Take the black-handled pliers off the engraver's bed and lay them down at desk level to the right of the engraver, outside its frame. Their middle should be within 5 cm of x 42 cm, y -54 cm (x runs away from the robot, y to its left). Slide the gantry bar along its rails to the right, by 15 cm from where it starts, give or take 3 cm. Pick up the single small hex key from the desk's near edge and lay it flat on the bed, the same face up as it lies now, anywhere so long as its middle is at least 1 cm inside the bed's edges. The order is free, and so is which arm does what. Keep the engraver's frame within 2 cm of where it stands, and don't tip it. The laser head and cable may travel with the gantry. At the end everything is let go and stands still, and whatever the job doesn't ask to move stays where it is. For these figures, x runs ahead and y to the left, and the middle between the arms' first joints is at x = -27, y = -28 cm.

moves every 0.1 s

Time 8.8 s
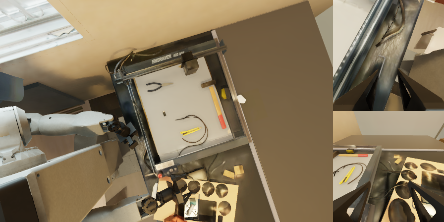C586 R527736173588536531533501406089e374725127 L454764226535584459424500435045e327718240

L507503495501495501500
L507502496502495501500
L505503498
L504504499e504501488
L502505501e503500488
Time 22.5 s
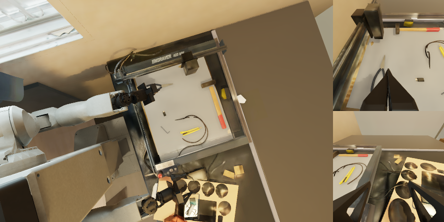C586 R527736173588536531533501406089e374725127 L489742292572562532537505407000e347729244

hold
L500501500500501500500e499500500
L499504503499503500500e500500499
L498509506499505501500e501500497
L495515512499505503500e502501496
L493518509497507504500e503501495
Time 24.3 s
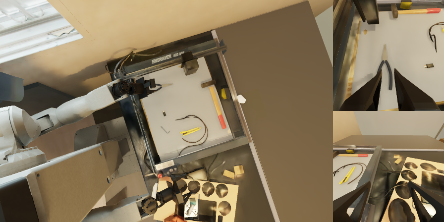C586 R527736173588536531533501406089e374725127 L483754297569571514521499402036e348729242

L498510504500500502539
L499511504499500502526
L499512503499500503512
L500511504500500503500
L501510503500500503500
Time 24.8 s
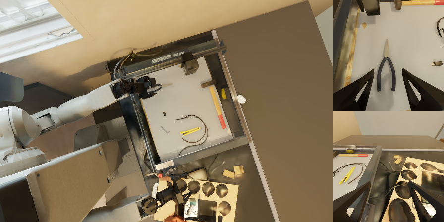C586 R527736173588536531533501406089e374725127 L482760298566574514521499402068e349729243

L500507503
L501506501500500502500
L501507500
L501508500500500502500e506502497
L500507501e506502496
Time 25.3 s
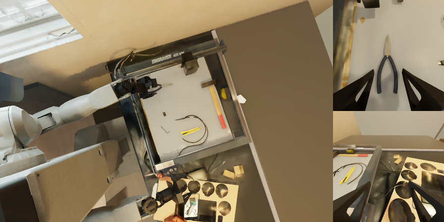C586 R527736173588536531533501406089e374725127 L482764299564576514521500402068e350730243

L501506500499500502500
L501505500
L501504501
L501502501500500500460
L501501500500500500460
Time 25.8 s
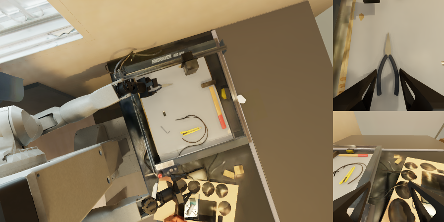C586 R527736173588536531533501406089e374725127 L482765299562577514522500402053e351730243

L501501500500500500460
L501501499500500500460
L501501499500500500460
L500500499500500500460
L500500500
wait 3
L500497500
L500494500500500499490
L501484498501500496490
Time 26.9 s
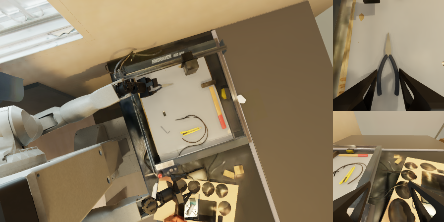C586 R527736173588536531533501406089e374725127 L482765299563577514522500402052e351730242

L501477496501500494490
L504463491502500491490
L504458488502500490490
L507455482502500489490
L508456477502500489490
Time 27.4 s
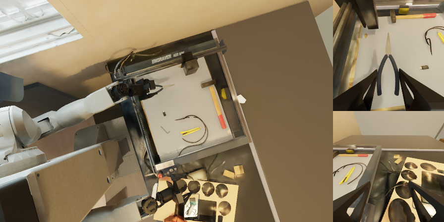C586 R527736173588536531533501406089e374725127 L484748293573567516521500402052e349729237

L506473483501500493490
L502488494501500497490
L499496504
L498497505
L499496503
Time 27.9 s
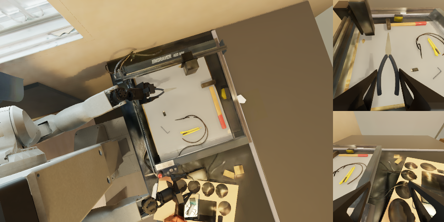C586 R527736173588536531533501406089e374725127 L486744289575564515521499402052e349729233

L500496502
L500496502
L500498501
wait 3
L501499500e500500500
L503500498499500499490e502501500
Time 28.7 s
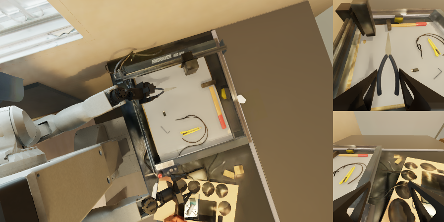C586 R527736173588536531533501406089e374725127 L485744290576564516521499402051e349729233

L508501496e505502500
L513502492497501498490e508503501
L518502488496501498490e511504501
L523501486496501497490e514505501
L526502484496502497490e516505501
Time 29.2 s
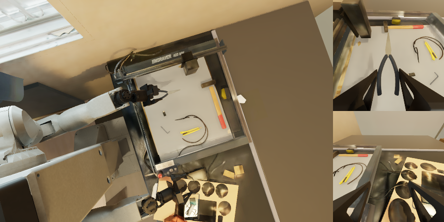C586 R527736173588536531533501406089e374725127 L492745285577562513520495402051e353730234

L529501482496502496490e519506502
L532500480495501496490e521506502
L535500476495502496490e523506503
L538499474494503496490e526506503
L540498473494502496490e528506503
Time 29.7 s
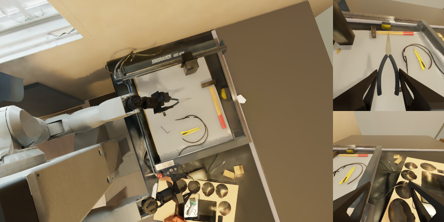C586 R527736173588536531533501406089e374725127 L507745275581558506517486402051e362733235

L542497471494502496490e530506503
L543496466494503496490e531505503
L544495464494503496490e532505503
L544494463494503496490e534504503
L544493461494503497490e535503504
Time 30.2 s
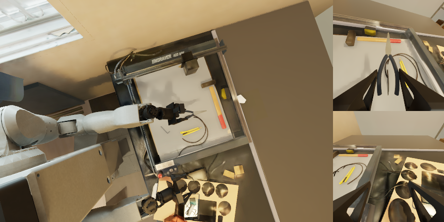C586 R527736173588536531533501406089e374725127 L527745258584554497512476404051e377735237

L544493459494503498490e536502504
L544491457495504498490e537501505
L542491456495504498490e538500505
L541491456496504499490e538498505
L539491456496504499490e538497504
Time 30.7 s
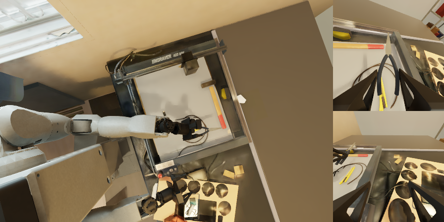C586 R527736173588536531533501406089e374725127 L546742236584552488506469405051e393735239

L537491456497504500490e538496504
L535492456498504501490e538495505
L532493456498503501490e538493505
L530493458499503501490e538492505
L528494460500503502490e538491505
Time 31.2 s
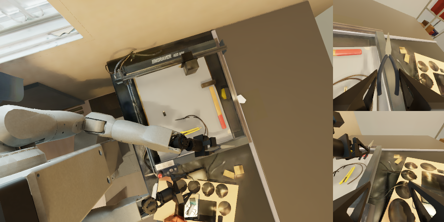C586 R527736173588536531533501406089e374725127 L560741215582555482502466406051e410732242

L526495462501503503490e538489505
L524496465502503503490e537488505
L522497467503502503490e536488504
L520499471503502504490e534487504
L518500474504502504490e533486504
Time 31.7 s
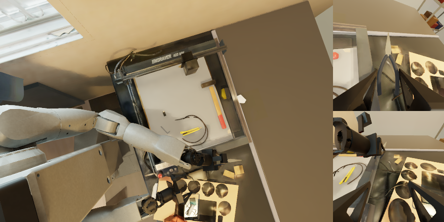C586 R527736173588536531533501406089e374725127 L568743198577561482501471404051e426727244

L517500478504501503490e532485505
L516500483505500503490e531485505
L515502485506500504490e529484504
L514502489506499504490e528484503
L513501491506499503490e526484504
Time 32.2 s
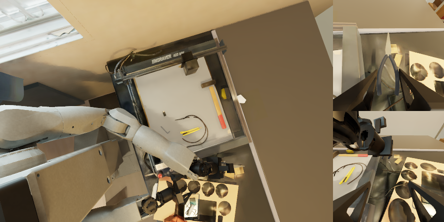C586 R527736173588536531533501406089e374725127 L574746191572568489504480402051e439720247

L512501494506499503490e524485504
L512502498507499503490e523485503
L511501500506499502490e521485503
L511500502506498502490e519486503
L509501504506498502490e517487503
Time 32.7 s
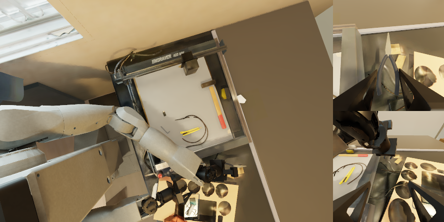C586 R527736173588536531533501406089e374725127 L577748190569573498507491401051e448714248

L509500504506498502490e516487502
L508500504505498502490e514489502
L507499504504499501490e512490501
L507498504503499501490e510492501
L505499504503499501490e508493501
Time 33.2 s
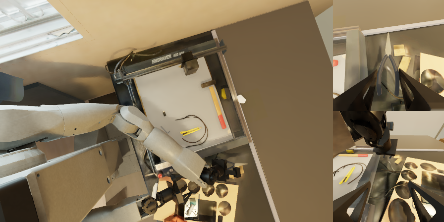C586 R527736173588536531533501406089e374725127 L580749192566575505510498401051e453710249

L505498503e507494500
L503498501e504496500
Le503498499
hold
hold
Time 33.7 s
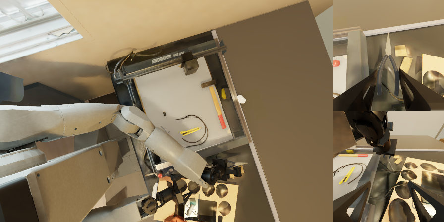C586 R527736173588536531533501406089e374725127 L580749193566575507510500401051e454709250

hold
hold
hold
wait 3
L503507500501499501490
L505515499501499502490
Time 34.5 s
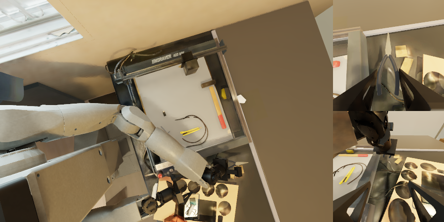C586 R527736173588536531533501406089e374725127 L581751193565575508511500401051e455708249

L506525498500500503490
L505532497
L503529500
L501524501
L500516501
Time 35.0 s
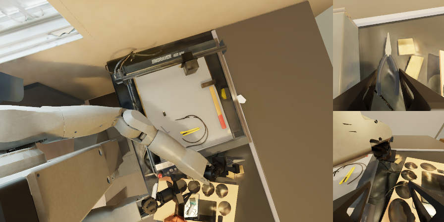C586 R527736173588536531533501406089e374725127 L583764193563577508511501401051e456707245

L500511499
L500507498
L499505499
L499503499500500500514
L500502499500500500509
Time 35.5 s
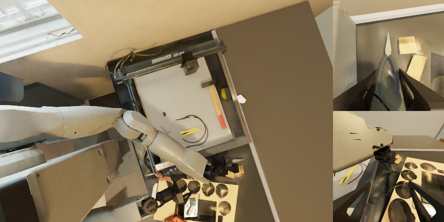C586 R527736173588536531533501406089e374725127 L583766193563577508511501401055e456707244

L499502499500500500508
hold
L499502501
L499502501
L499493500
L498485500501500498500
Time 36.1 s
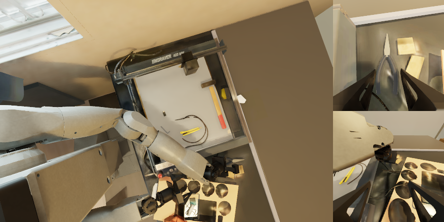C586 R527736173588536531533501406089e374725127 L583764192564576508511501401060e456707245

L495467502501500495500
L491457506501500494500
L488451513500500493500
L486451517501500493500
L490472512501500496500
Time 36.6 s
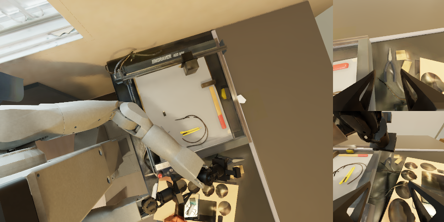C586 R527736173588536531533501406089e374725127 L579741196573568509512501401060e453710254

L495493505
L498505501
L498504499
L498503499
L499502500
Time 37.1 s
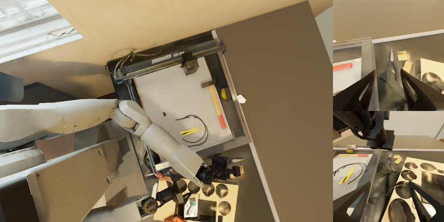C586 R527736173588536531533501406089e374725127 L579740197573567510512501401060e452711256

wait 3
Le500500500
L499499500499501500500e498501500
L499498500497501500500e496503500
L499497502496500499500e494505500
L500494503496500498500e492506500
L499493504496501498500e490508500
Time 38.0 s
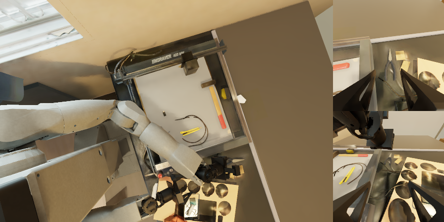C586 R527736173588536531533501406089e374725127 L579739197574567504510495401060e449713255

L498494507495501498500e487510500
L497495510494501497500e484511501
L496495513494501497500e482512501
L495495516494500497500e480513501
L495493520494500497500e479513501
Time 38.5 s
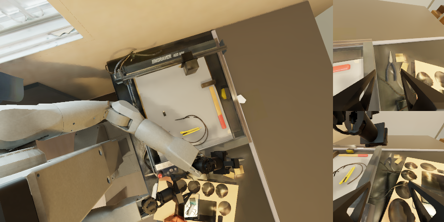C586 R527736173588536531533501406089e374725127 L578735202577564496508484402060e441718255

L494493523494500496500e477514501
L492493528494499496500e475514501
L490496532494499496500e473515501
L488496536495499496500e471514501
L486497541496498496500e470514501
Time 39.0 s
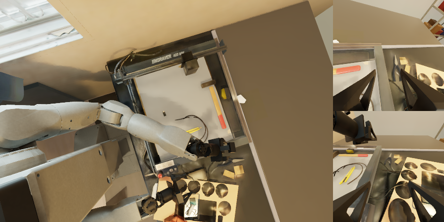C586 R527736173588536531533501406089e374725127 L575731218582557490507473404060e430725255

L483498545497497496500e469513502
L481499548497497496500e468513502
L477500551498497497500e466512501
L474501555499496497500e465511501
L471501556500496497500e464510501
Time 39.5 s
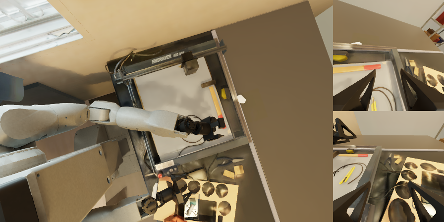C586 R527736173588536531533501406089e374725127 L565729243586550492510468406060e414730256

L468503556501497498500e463509501
L464504558503496498500e463508502
L461503558503496498500e462507502
L458503556504496499500e462506502
L456503556505496501500e463504501
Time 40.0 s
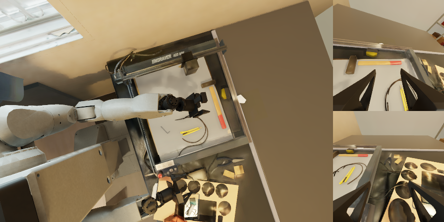C586 R527736173588536531533501406089e374725127 L548730272588548500515472405060e397734257

L455502553505496501500e464503502
L454501551505496501500e464502502
L453501548506496502500e464501502
L452500545506496502500e465500501
L453498541506497502500e467499501
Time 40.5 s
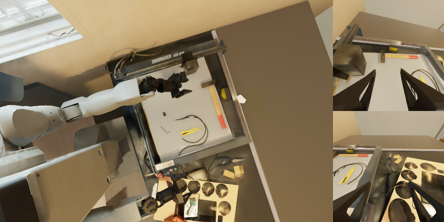C586 R527736173588536531533501406089e374725127 L526730298586549510522481404060e381735258

L454497538506497503500e469498501
L456497535506497503500e471497502
L459495531506498503500e472497502
L461495527506498503500e475496502
L464494525506498503500e477496501
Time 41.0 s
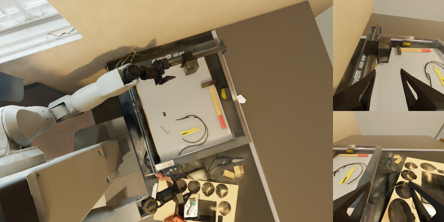C586 R527736173588536531533501406089e374725127 L505728314583552519527491404060e368733258

L468495520505498503500e480496501
L472495518504498503500e483496501
L477494514504499503500e486497502
L482494511503499502500e489497502
L487495508e491498501
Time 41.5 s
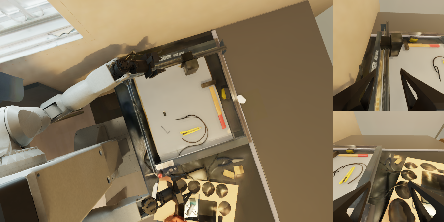C586 R527736173588536531533501406089e374725127 L493727322580555524530498404060e360732258

L492497505502500501500e495499501
L497498502e498499500
L499497501
L500497501
L500497501
L500498501
L500498501
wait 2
L501513499499499502500
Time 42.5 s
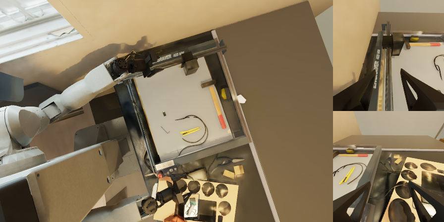C586 R527736173588536531533501406089e374725127 L492726323580555525530500404060e359732258

L501527499498499505500
L500530499497500506500
L500527500498500505500
L500518501499499503500
L499514501499499503500
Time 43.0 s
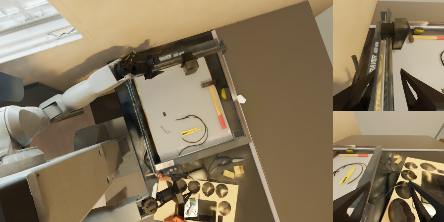C586 R527736173588536531533501406089e374725127 L492737322575562523530499405060e359732258

L500508500499500502460e497498506
L500504500500500501460e496498506
L500501500500500500468
L499501501500500500489
L500501501500500500494
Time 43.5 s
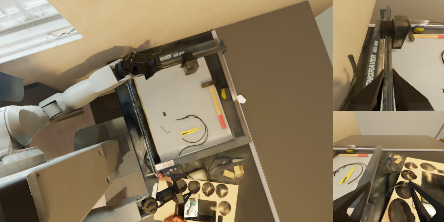C586 R527736173588536531533501406089e374725127 L492738322575562523530499405020e359731259

L499501501500500500494
L499501500500500500494
L501501495500500500504
L503501488
L507501477
L511502464
L510502468498501500490
L510502467
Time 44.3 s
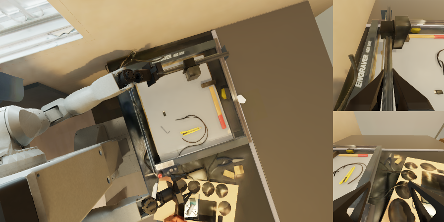C586 R527736173588536531533501406089e374725127 L495738313575562525531501405021e360732253

L511500466498501500504e503501487
L511501464e503501486
L512501461
L511500464498501499490
L510500468
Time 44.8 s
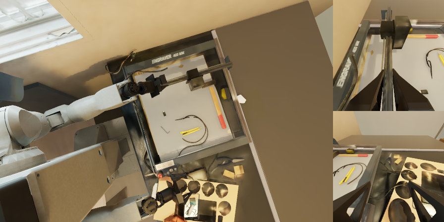C586 R527736173588536531533501406089e374725127 L500738298574562525531501405021e362733246

L508500475498501500504
L506500480
L505500482
L505501483
L504501484
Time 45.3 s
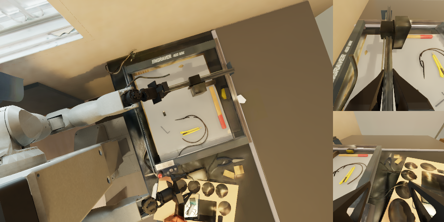C586 R527736173588536531533501406089e374725127 L502738291575562525531501405021e363733242

L504500487
L503500488
L503500488
L504501488
L503501489
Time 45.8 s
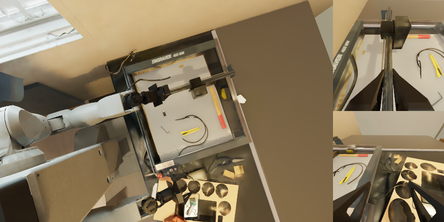C586 R527736173588536531533501406089e374725127 L503738288575562525531501405021e363733242

L502500491
L501501493e499500504
L501500494
L501500494499501500490
L501501495
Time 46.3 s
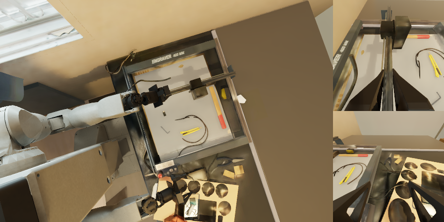C586 R527736173588536531533501406089e374725127 L503738287575562525531501405021e363733242

L501501495499501500504
L501501496
L501500496
L501501496
L501500497
